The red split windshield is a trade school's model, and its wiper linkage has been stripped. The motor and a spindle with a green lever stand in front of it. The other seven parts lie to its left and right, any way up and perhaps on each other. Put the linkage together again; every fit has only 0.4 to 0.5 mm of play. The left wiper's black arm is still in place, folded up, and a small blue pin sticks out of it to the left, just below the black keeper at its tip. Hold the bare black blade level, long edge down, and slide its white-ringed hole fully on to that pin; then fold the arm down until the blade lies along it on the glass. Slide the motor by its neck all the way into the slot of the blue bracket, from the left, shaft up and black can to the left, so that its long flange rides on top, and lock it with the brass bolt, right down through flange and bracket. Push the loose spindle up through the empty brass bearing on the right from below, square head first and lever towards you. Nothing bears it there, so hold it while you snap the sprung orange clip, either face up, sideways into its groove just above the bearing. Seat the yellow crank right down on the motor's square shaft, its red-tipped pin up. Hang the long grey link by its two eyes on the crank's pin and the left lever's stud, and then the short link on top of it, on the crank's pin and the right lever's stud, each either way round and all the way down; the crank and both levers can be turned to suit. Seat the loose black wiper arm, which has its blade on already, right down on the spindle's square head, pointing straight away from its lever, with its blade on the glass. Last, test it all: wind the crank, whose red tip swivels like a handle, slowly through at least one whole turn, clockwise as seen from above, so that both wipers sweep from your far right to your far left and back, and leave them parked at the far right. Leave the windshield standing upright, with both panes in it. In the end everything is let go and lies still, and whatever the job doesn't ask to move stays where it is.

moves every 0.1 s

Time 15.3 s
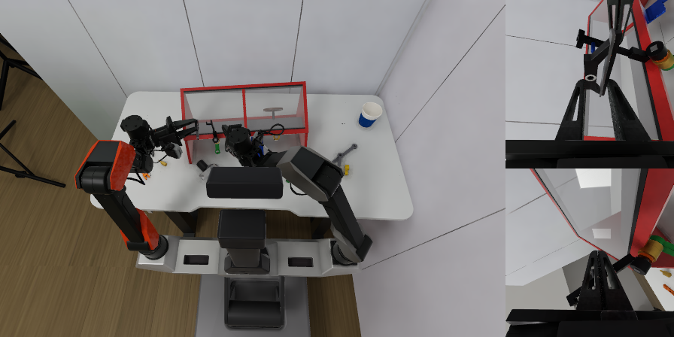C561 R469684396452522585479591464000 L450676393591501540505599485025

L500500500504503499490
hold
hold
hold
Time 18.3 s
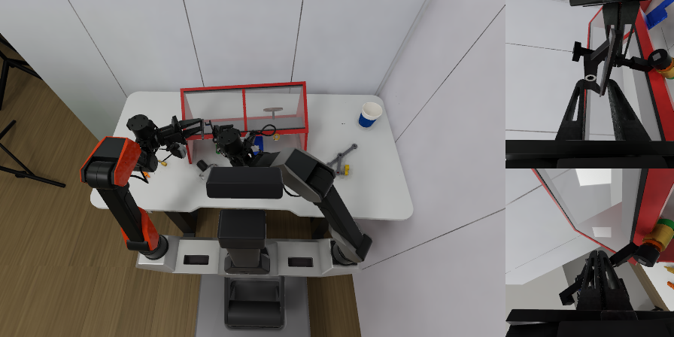C561 R462684395451522584478590463000 L454676394593500538505599487025

L506500501
L507501501
L508501501
L509501501
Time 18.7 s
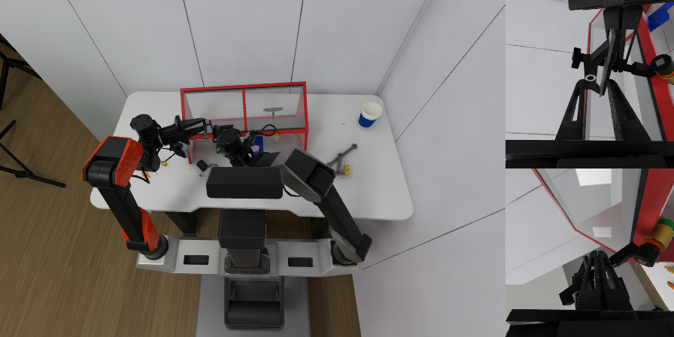C561 R462684395451522584478590463000 L457676394592500538505599487025

L508500501
L508500501
L508500501
L508500500
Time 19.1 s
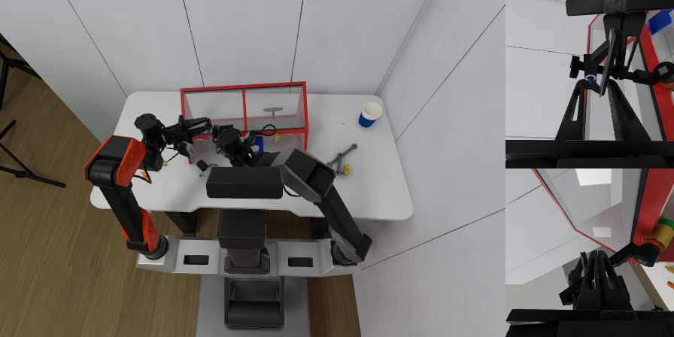C561 R462684395451522584478590463000 L459676394592500538505599487025

L505500500
L502500500
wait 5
R512499502 L501500499499501500514
R524498504501500499500 L501500499499501500508
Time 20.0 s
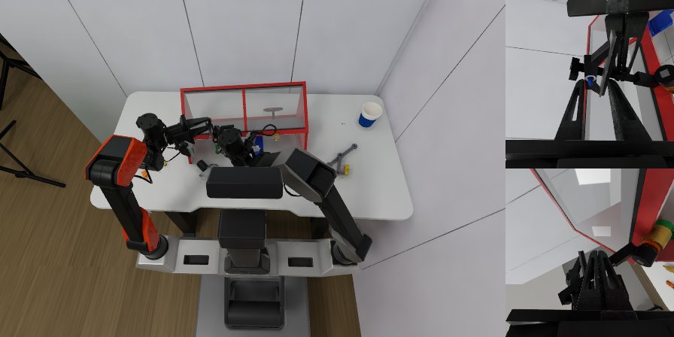C561 R463684395450523583479590463000 L461676394593500538505599487029

R535498509500502494500 L490499495500499500506
R542497514500504491500 L479500491499497500500
R543497515500505490500 L472499489498496500500
R542499512499504489500 L474499488496493499500
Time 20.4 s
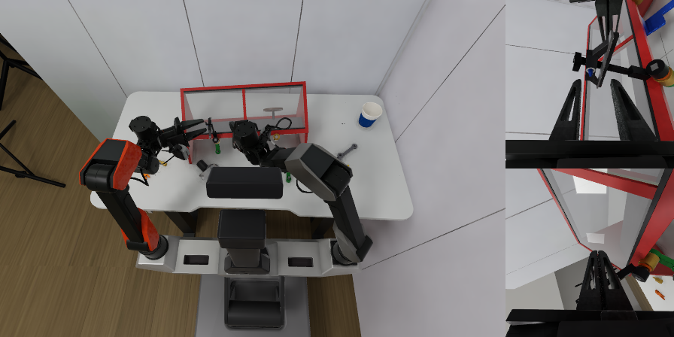C561 R477683399455528585488592464000 L455676391592501539505599486032

R542501510498504489500 L477501487493489498500
R543499509499504489500 L480503485492488497500
R528499506499503493500 L487502490495493498500
R529501504498503494500 L488504490495493499500
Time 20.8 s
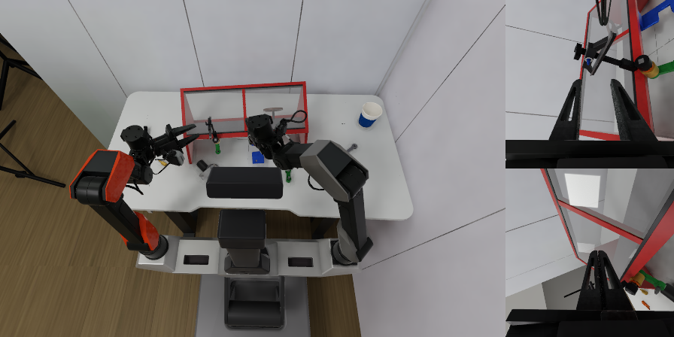C561 R489682401461534586498593462000 L450676387587502549510597478032

R535502503498502491500 L485505488493490498500
R543502504498503489500 L482505484492489497500
R530499503499503494500 L488503489495493498500
R529501500498503494500 L490505492495493498500
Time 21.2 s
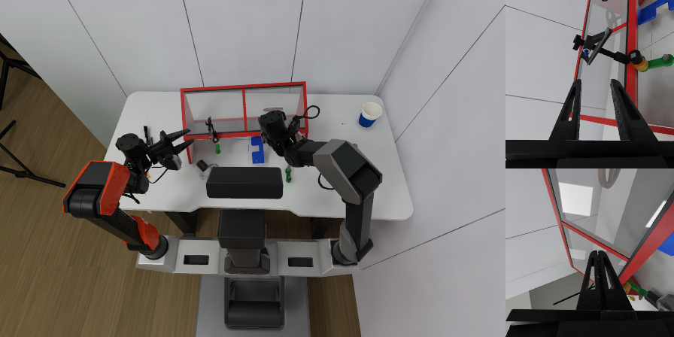C561 R501682401467540585508591460000 L445677382581504558515595473032

R535504498497502491500 L491507492492491496500
R543504498496503490500 L490509488491491495500
R530500500498503495500 L494505491495495498500
R528502497498502495500 L496505495494496497500
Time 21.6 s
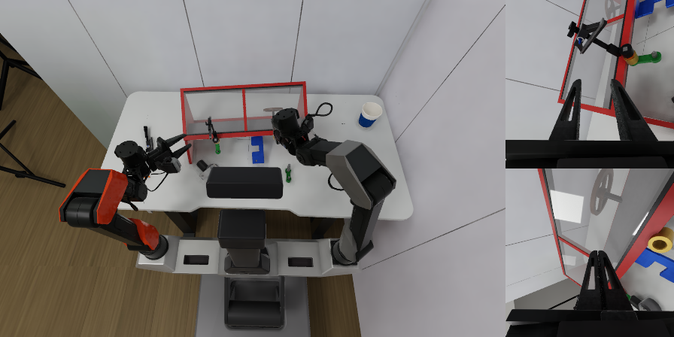C561 R512683400472546584516589457000 L442680380575506565523591465032

R534506493497502492500 L497506497492494494500
R543507492496503490500 L497507496491493494500
R528501495498502494500 L499505496494496497500
R527503493497502495500 L500503498494497496500
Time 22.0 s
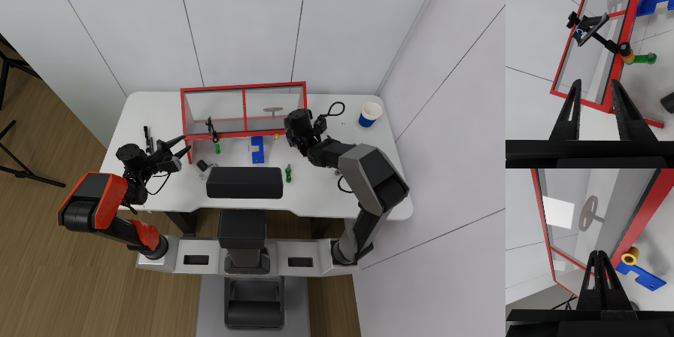C561 R523684397478552583524585453000 L442681379571508570532585459032

R533506489496502492500 L501505500492495493500
R542507487495503491500 L501505500491495493500
R527502492497502495500 L501504498494498496500
R526504489497502495500 L502504501494497495500
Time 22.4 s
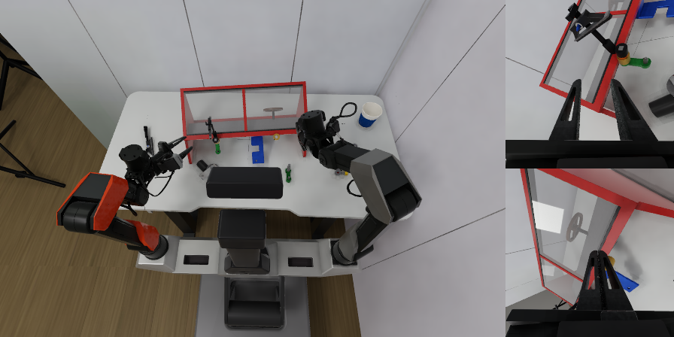C561 R534686393483558580531580449000 L442683379568510573541578452032

R530507484495501493500 L503503503493495493500
R538509481494502492500 L505504503492496492500
R525504489497502495500 L503504501494498495500
R524506486496502496500 L504504502494498495500
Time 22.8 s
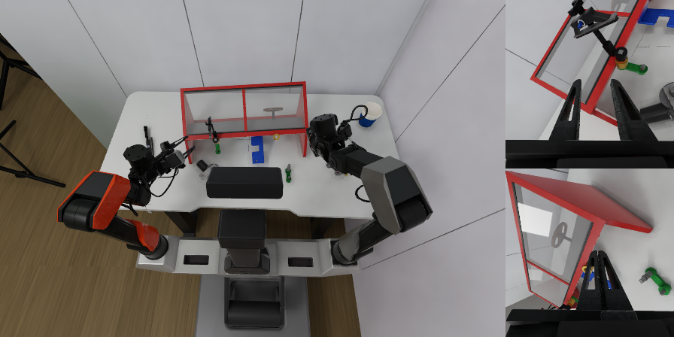C561 R543687388488563577536575444000 L444684380565510575549570448032

R528508481495501494500 L505503504493496493500
R535510476494501493500 L507503505492496492500
R523505485497501496500 L505502502495498495500
R522507483496502496500 L505502502495498495500
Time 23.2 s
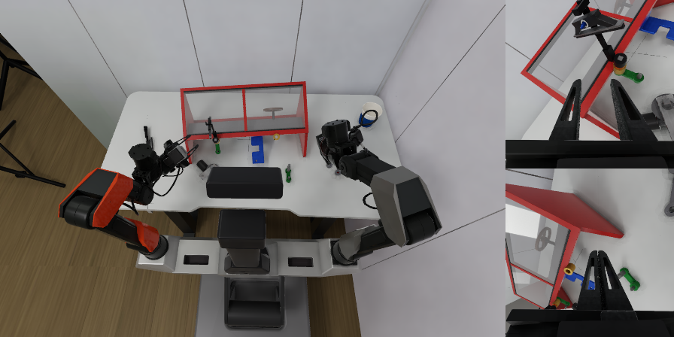C561 R553690380493569572542568440000 L446684381563511577558559444032

R524509478494501494500 L506503504492496493500
R530511472493501494500 L508504505491496492500
R520506482496501497500 L506502503495498495500
R519508480496501497500 L506503502495498495500
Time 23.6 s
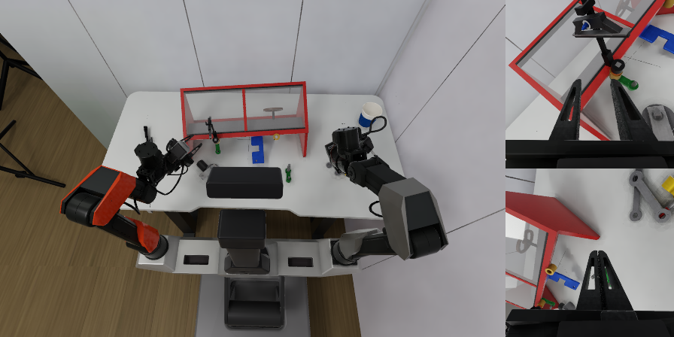C561 R560693373496573568545562436000 L449685383561513579565549442032

R520510476494500496500 L506503503494496492500
R522511472493501495500 L507503503494496492500
R517508480496501496500 L506503502495498495500
R510505489498501498500 L509502502493497492500
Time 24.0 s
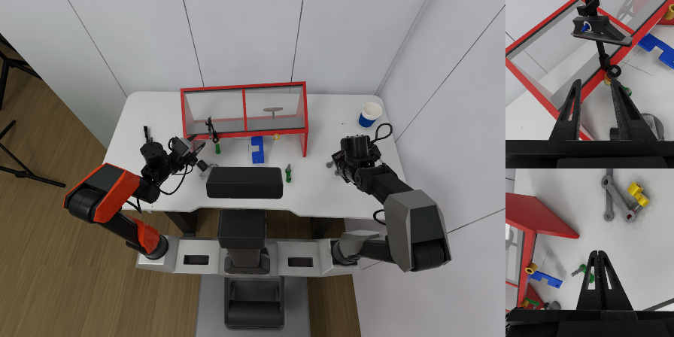C561 R566696364499578562549554432000 L452686384558513581573536442032

R505503495 L511503504490494487500
R503502498 L514505503490494487500
R502502498 L513504502492495490500
R502502498 L511502501493497492500
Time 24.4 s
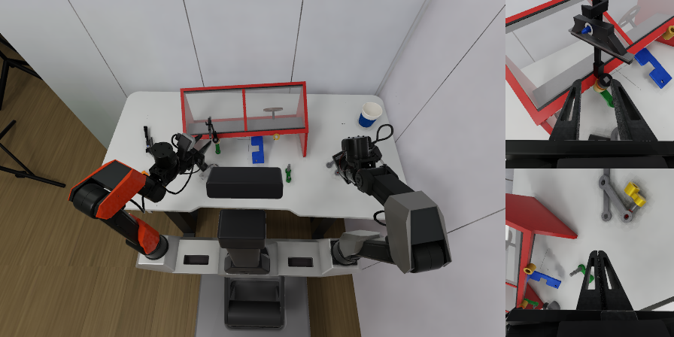C561 R566696364500578562549554432000 L457687385553515583582515445032

R502502498 L506501501496499495500
R502501499 L504502501497498496500
L504503501496496494500
L507502501495497494500
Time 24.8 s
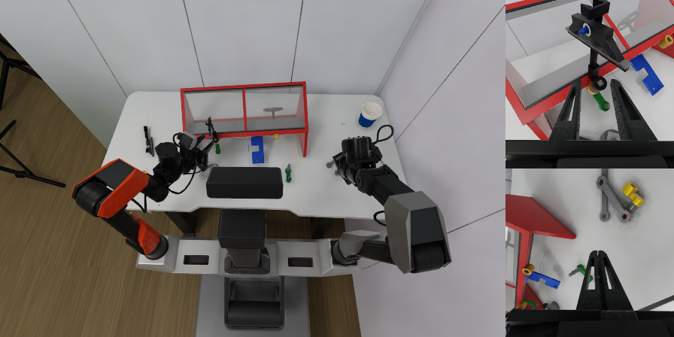C561 R567696363500579562549554431000 L459687385552516584585506447032

L507502501495497494500
L505501501497498495500
L502502500
hold
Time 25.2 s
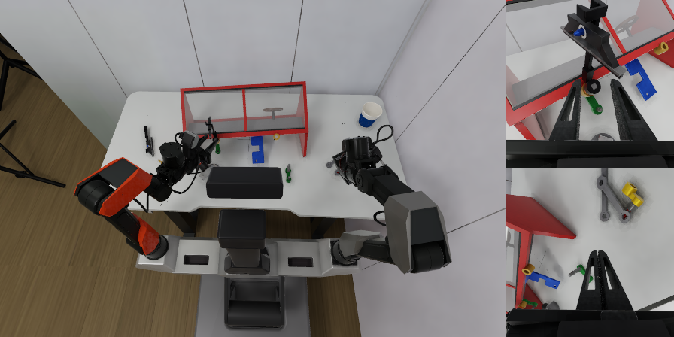C561 R567697363500579562549554431000 L461688385551516585586500448032

hold
hold
hold
L501502506499499500467
L504503512499498500467
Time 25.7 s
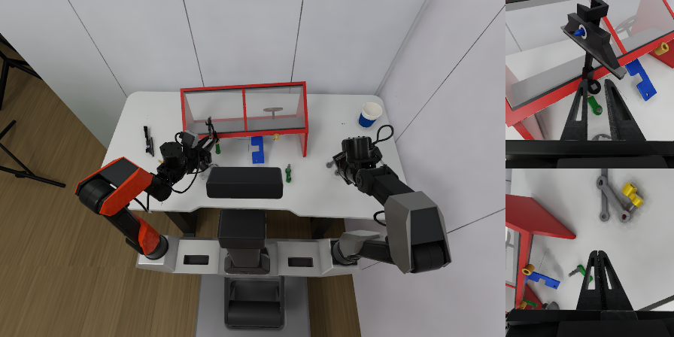C561 R567697363500579562549554431000 L461688386550516585586499449009

L505503514499499500482
L505504513498500500500
L502500510495500499500
L499497509492500499500
